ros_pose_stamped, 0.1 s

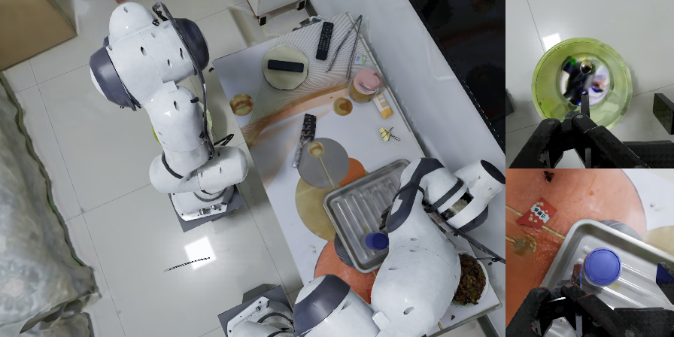R 431 -132 194, -46 -21 -86, -45 89 2, 75. L -47 701 31, -20 5 -98, 26 97 -1, 64. Camera 53 30 1194, 9 19 -98, 91 -42 0
right_pose: {position: {x: 0.4309, y: -0.1324, z: 0.1939}, orientation: {x: 0.226, y: -0.938, z: 0.051, w: 0.258}}
right_gripper: {position: 0.0749}
left_pose: {position: {x: -0.0471, y: 0.7008, z: 0.0311}, orientation: {x: -0.129, y: -0.986, z: -0.010, w: 0.104}}
left_gripper: {position: 0.0643}

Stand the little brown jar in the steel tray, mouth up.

right_pose: {position: {x: 0.4282, y: -0.1245, z: 0.2202}, orientation: {x: 0.190, y: -0.960, z: 0.004, w: 0.203}}
right_gripper: {position: 0.0645}
left_pose: {position: {x: -0.0459, y: 0.6969, z: -0.0052}, orientation: {x: -0.128, y: -0.986, z: -0.013, w: 0.105}}
left_gripper: {position: 0.0638}
